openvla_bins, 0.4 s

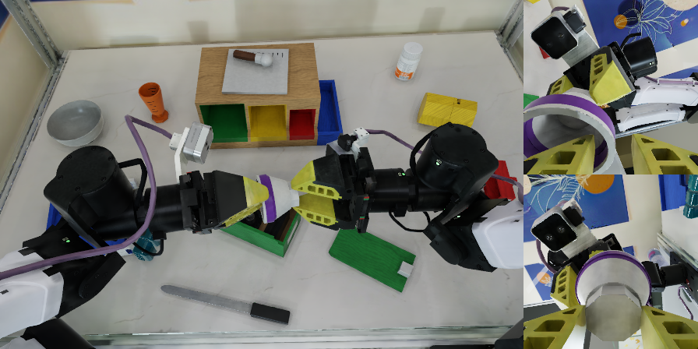R 49 26 482, -100 4 4, 5 70 72, 33. L -2 26 448, 99 -14 7, 4 -24 -97, 22. Camera 619, -5 -54 -84

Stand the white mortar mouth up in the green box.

128 128 127 128 127 127 0 128 128 128 128 128 128 61
